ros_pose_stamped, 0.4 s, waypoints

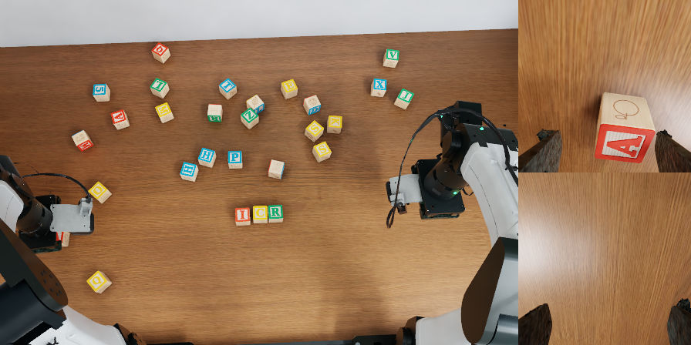R 273 -302 102, -2 0 -100, 100 1 -2, 58. L 258 445 31, 0 11 -99, -99 -13 -1, 62. Camera 24 20 910, 37 -1 -93, -4 -100 -1
right_pose: {position: {x: 0.2728, y: -0.3024, z: 0.1018}, orientation: {x: -0.704, y: -0.710, z: 0.007, w: 0.007}}
right_gripper: {position: 0.0577}
left_pose: {position: {x: 0.2576, y: 0.4449, z: 0.0313}, orientation: {x: -0.751, y: 0.658, z: 0.036, w: 0.039}}
left_gripper: {position: 0.0619}

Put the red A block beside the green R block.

right_gripper: {position: 0.0584}
left_pose: {position: {x: 0.2502, y: 0.4404, z: 0.0219}, orientation: {x: -0.750, y: 0.660, z: 0.038, w: 0.026}}
left_gripper: {position: 0.0615}
